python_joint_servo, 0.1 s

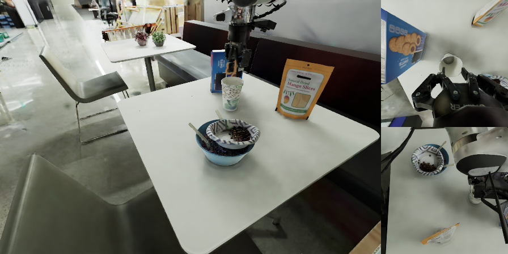R joints -28 31 28 -101 -17 128 -76, 654 -38 160, -1 1 -100, -99 15 1, 54. Camera 121 441 422, 71 -37 -60, -48 -88 -4
arm.servo_j([-0.490, 0.536, 0.488, -1.764, -0.288, 2.226, -1.318])
arm.gripper.move(0.054)

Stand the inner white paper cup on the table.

arm.servo_j([-0.470, 0.576, 0.467, -1.758, -0.310, 2.262, -1.304])
arm.gripper.move(0.055)
